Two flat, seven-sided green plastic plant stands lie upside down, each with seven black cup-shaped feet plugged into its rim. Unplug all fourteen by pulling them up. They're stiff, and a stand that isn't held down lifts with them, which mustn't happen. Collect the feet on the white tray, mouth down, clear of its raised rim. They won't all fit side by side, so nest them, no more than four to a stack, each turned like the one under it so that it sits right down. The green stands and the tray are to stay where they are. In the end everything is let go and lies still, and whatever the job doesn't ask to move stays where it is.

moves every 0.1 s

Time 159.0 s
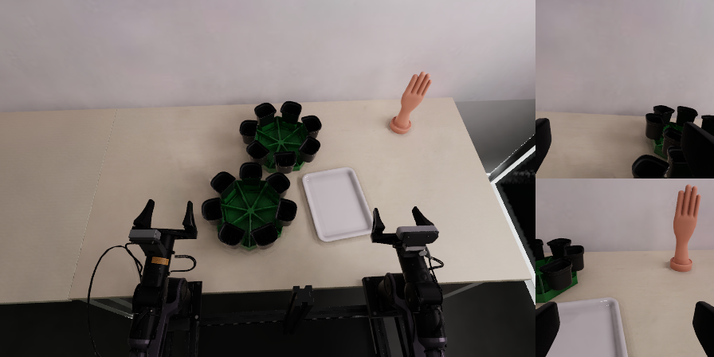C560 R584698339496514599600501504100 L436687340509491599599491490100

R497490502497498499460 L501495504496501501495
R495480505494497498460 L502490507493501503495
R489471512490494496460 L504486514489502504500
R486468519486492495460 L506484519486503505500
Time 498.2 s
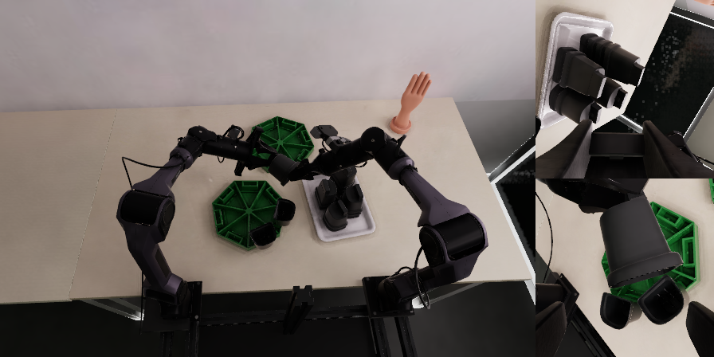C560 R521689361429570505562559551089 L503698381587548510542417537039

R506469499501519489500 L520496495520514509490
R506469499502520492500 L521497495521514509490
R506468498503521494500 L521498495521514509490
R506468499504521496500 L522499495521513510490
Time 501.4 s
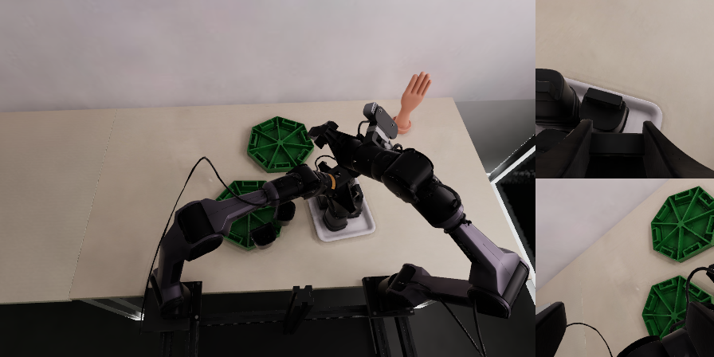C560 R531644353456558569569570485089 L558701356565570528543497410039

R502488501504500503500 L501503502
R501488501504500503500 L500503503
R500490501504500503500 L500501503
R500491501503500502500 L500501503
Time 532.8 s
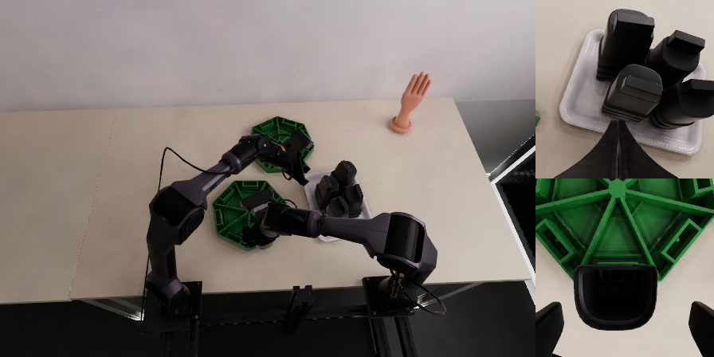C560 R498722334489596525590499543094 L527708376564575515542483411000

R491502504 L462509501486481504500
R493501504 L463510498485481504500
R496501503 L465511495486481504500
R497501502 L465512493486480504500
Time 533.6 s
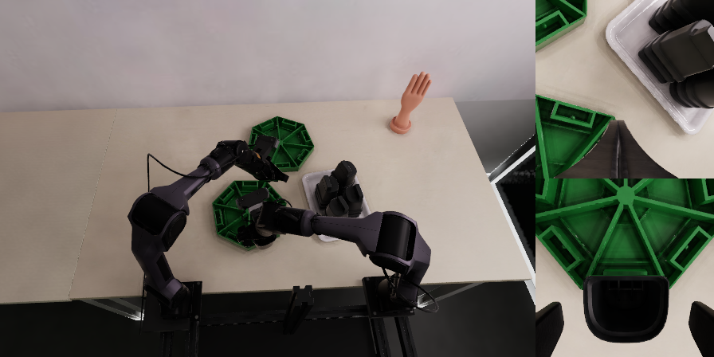C560 R495723335489596525590499543094 L506715373551585515575464445000

L470513484486480504500
R499499502 L470514482486480504500
R499499502 L470514481487480505500
L472513482488481505500
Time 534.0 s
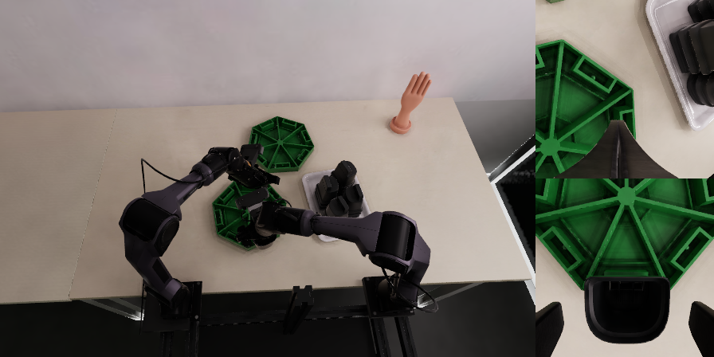C560 R495723335489596525590499543094 L496721367544589512588461472000

L480508487491487504500
L482506489493488503500
L483505490494490503500
L483505489494490503500
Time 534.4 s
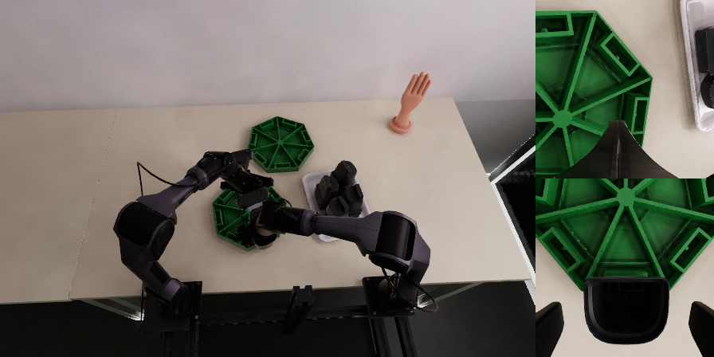C560 R495723335489596525590499543094 L491723364540591510592461489000

L485505491495491503500
L488503493497494503500
L490502494498495503500
L490502495498495503500
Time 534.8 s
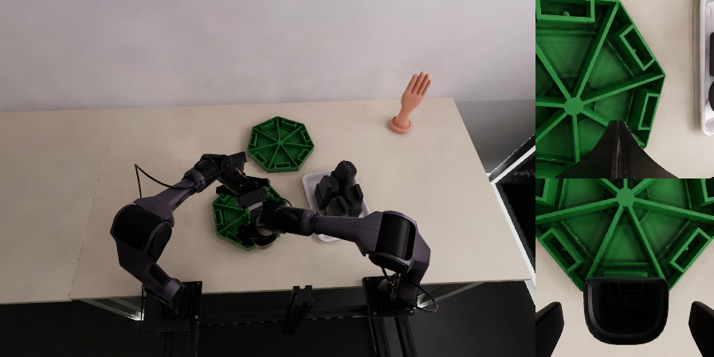C560 R495723335489596525590499543094 L488724362537592510593463498000

L489502494497495502500
L489502494497495502500
L489502494497495502500
L492502495498497502500
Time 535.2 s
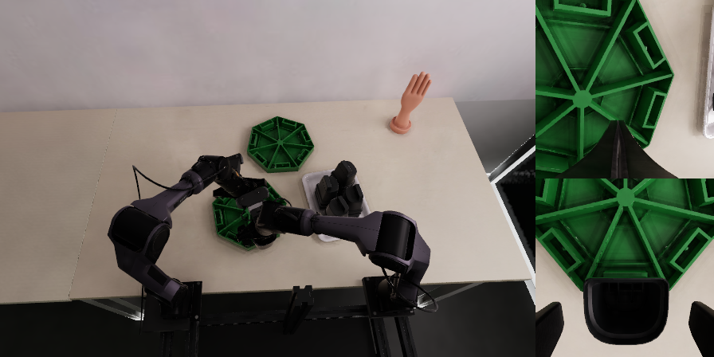C560 R495723335489596525590499543094 L485725361536593509593463505000

L494501497
L496500498
L497500498
L497500498
L497500498
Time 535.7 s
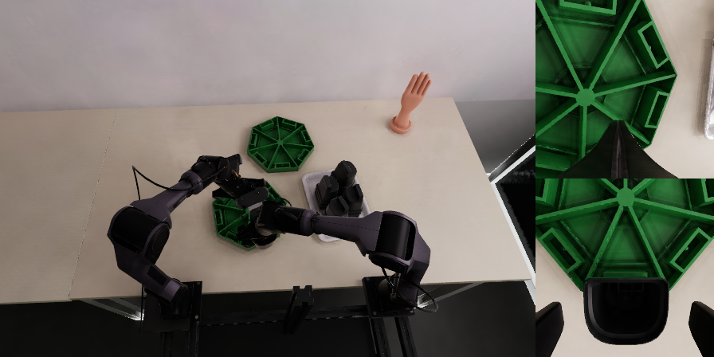C560 R495723335489596525590499543094 L485725361535593509593464506000

L497500498
L498500498
hold
hold
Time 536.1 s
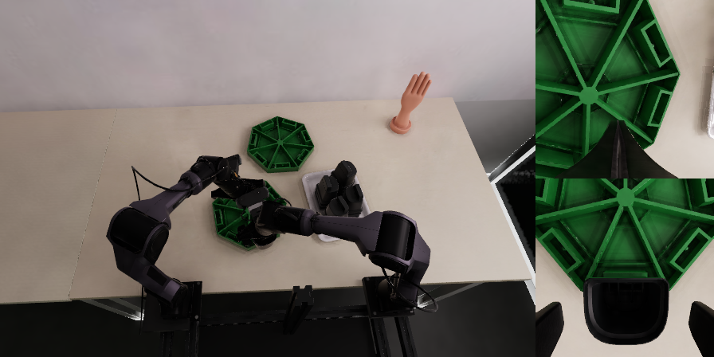C560 R495723335489596525590499543094 L484725360535593509593465505000

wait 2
R500505500 L500506500
R500511500 L500512501
R500520500 L500524502
R502528499 L500534504501500501500
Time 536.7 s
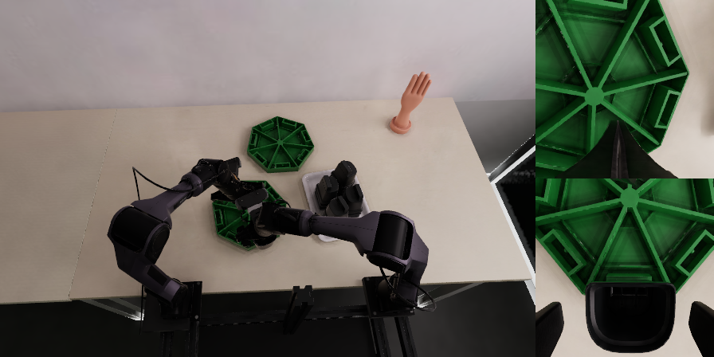C560 R494726336488596525590500544094 L483729359533594508594466505000

R502528499 L501537504
R502525499 L502535504
R502519500 L503529504
R502515499 L503525504
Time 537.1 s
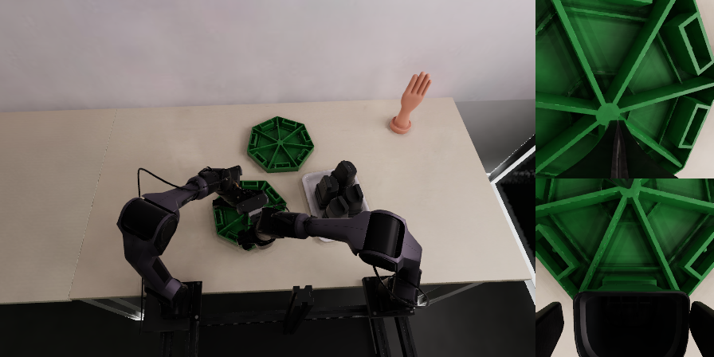C560 R494733336488596524590500543094 L483740359532594508594467505000

R502509499 L503520503
R503506499 L502517503
R503503498 L502515503
R503503498 L502514503
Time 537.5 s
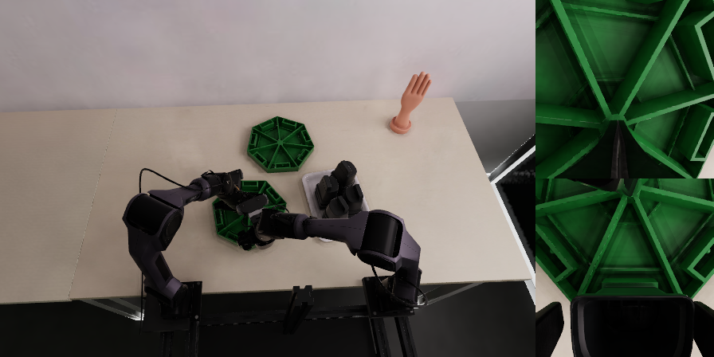C560 R494735336488596524590501543094 L483745360533594508594467505000

R503503498501500499490 L501514501
R503502498501500499490 L500514499499500500500
R503502498501499499468 L498519495497500501500
R501501499501499500472 L497523491495500503500
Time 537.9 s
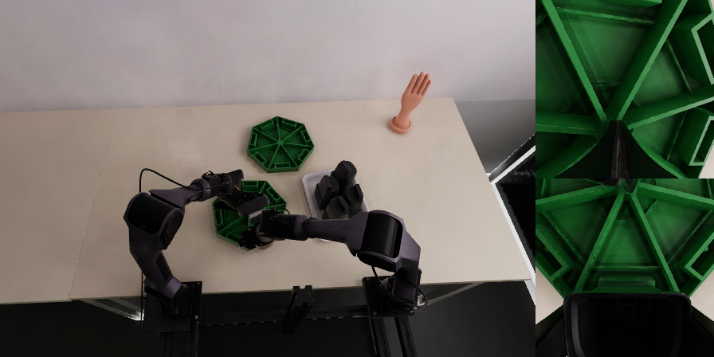C560 R495735336489596525590499543074 L484745360534593509594465504000

R500500499500500500484 L493529483492501505500
R500500499500500500484 L489535476489501507500
R500496500501500501484 L489534477489501507500
R500491500 L491530480490501506500
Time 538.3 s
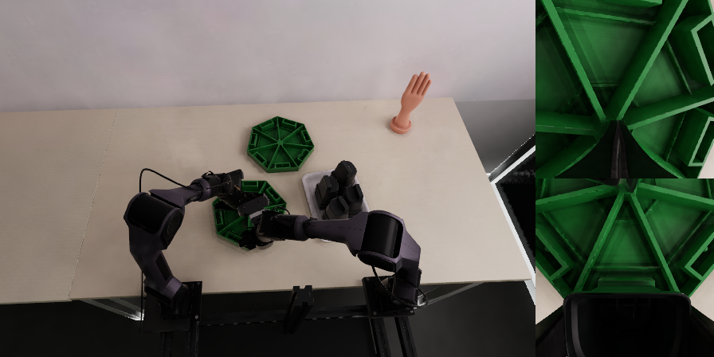C560 R495735336489596525590499543074 L484745360534593510594465504000

R500485500501500503490 L491529480491501506500
R500481500501500503490 L491529480491502506500
R500478500501499503490 L491529480491502506500
R499478500501500503490 L491529480491502506500
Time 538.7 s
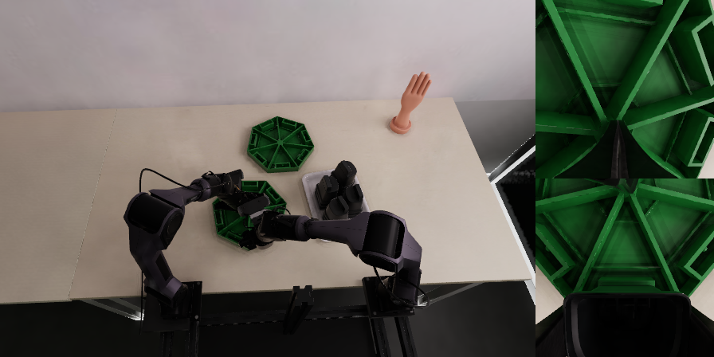C560 R495735335488596526590500543074 L484745360534593510594465505000

R499476500501500504490 L491529480491502506500
R499475500501500504490 L491529480491502506500
R499474500501500504490 L491529480491502506500
R498474500501500504490 L491529480491502506500
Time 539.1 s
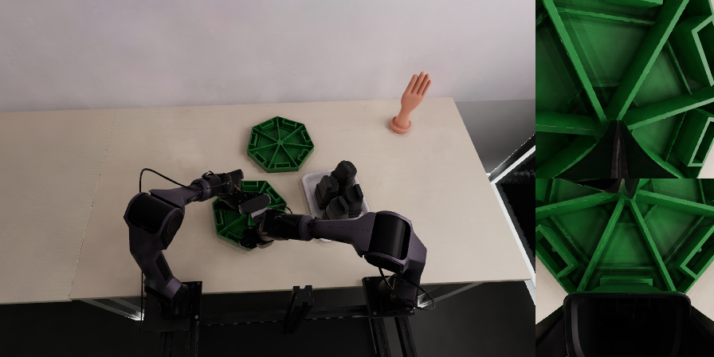C560 R495731335486595527590501543074 L484745360534593510594465505000

R498475500501500504490 L491529480491502506500
R499483501 L491529480491502506500
R499488500 L491529480491502506500
R499490500 L491529480491502506500
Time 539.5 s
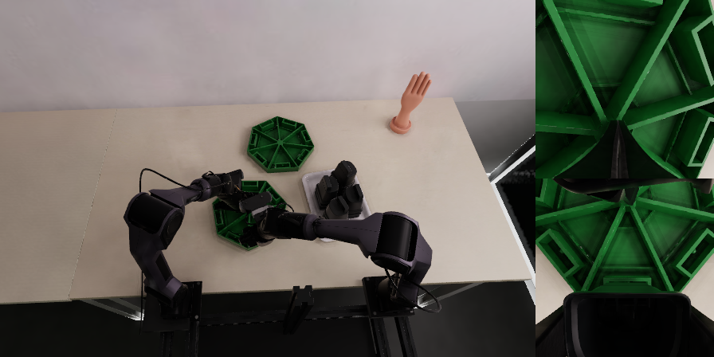C560 R495727335484595528590502543074 L484745360534593510594465505000

R499491501 L491529480491502506500
R498492501 L491529480491502506500
R498492501 L491529480491502506500
R499493501 L491529480491502506500
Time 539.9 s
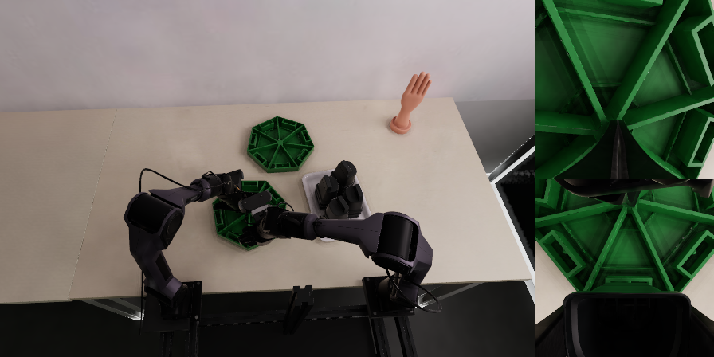C560 R495726335483595528590503544074 L484745360534593510594465505000

R500496501 L491529480491502506500
R500498501 L491529480491502506500
L491529480491502506500
L491529480491502506500
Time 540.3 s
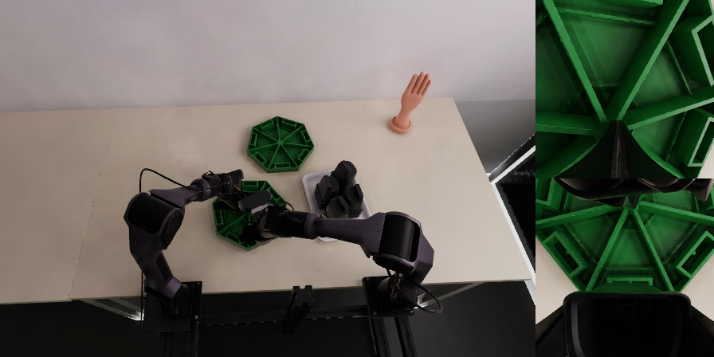C560 R495725335483595527590503544074 L484745360534593510594465505000

L491529480491502506500
L491529480491502506500
R501493500500500501490 L494517488495501504500
R501487501499501501490 L497504497498500502500
R501486501 L497504498498500501500
R499487505495505506490 L497494498498501501500
R498488508491508510490 L498480501500501501500
